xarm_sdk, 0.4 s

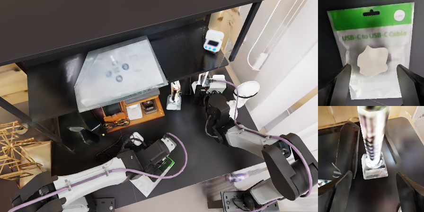R 436 -180 137, 98 -3 -19, -3 -100 0, 65. L 147 63 43, 28 -31 -91, -75 -67 0, 67. Camera -14 28 907, 44 -1 -90, -4 -100 -2
right.set_servo_cartesian([436.5, -179.5, 137.3, 179.9, -79.3, -1.7])
right.set_gripper_position(639)
left.set_servo_cartesian([147.2, 62.7, 42.9, -179.9, -24.7, -48.2])
left.set_gripper_position(652)

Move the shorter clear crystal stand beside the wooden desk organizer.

right.set_servo_cartesian([436.5, -179.5, 137.4, 179.8, -79.3, -1.5])
right.set_gripper_position(634)
left.set_servo_cartesian([201.2, 37.5, 94.8, -174.9, -37.8, -41.4])
left.set_gripper_position(649)
